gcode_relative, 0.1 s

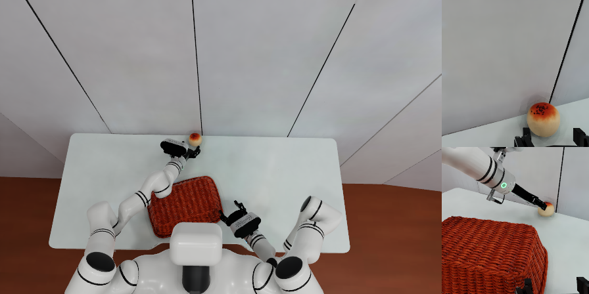R 256 -95 113, 66 44 -60, 55 -83 0, 62. L 527 73 68, 72 -22 -65, -29 -96 1, 62. Camera -12 -43 1368, 38 -1 -92, 2 -100 2

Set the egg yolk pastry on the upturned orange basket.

T1 G91 G1 X0.0 Y0.0 Z0.0 A0.0 B0.0 C0.0 S61.8
T2 G91 G1 X1.8 Y-1.1 Z-1.9
